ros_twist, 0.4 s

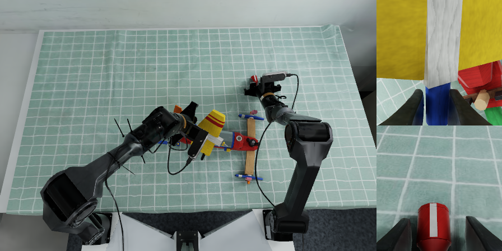R 547 -294 19, 87 9 -48, 12 -99 2, 40. L 302 -14 159, 32 -29 -90, -76 50 -43, 17. Camera 6 0 928, 36 -1 -93, -2 -100 0

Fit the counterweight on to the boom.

right_twist: {linear: {x: 0.005, y: 0.000, z: -0.003}, angular: {x: 0.00, y: 0.00, z: 0.00}}
right_gripper: {position: 0.041}
left_twist: {linear: {x: 0.000, y: 0.000, z: 0.000}, angular: {x: 0.00, y: 0.00, z: 0.00}}
left_gripper: {position: 0.004}
